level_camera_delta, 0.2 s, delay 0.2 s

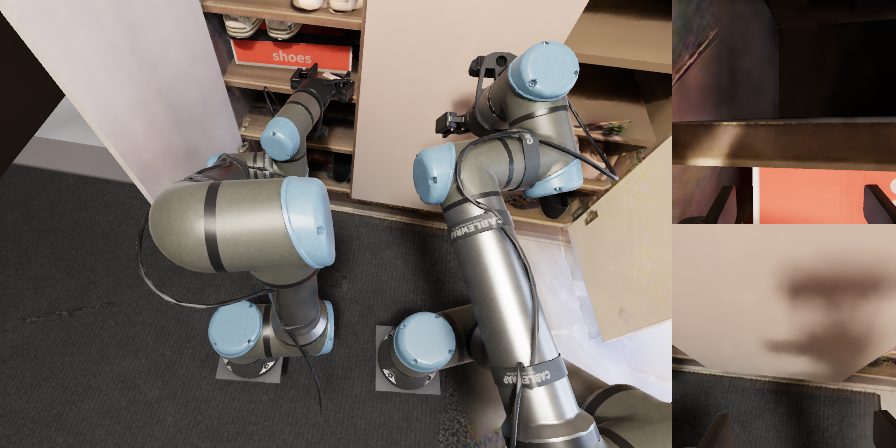R 281 580 550, 4 87 49, 100 -2 -6, 88. L -1 617 794, 34 18 92, -94 1 34, 83. Camera 1156, 1 87 50, 100 -1 0

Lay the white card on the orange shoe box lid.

L503513507500500500499
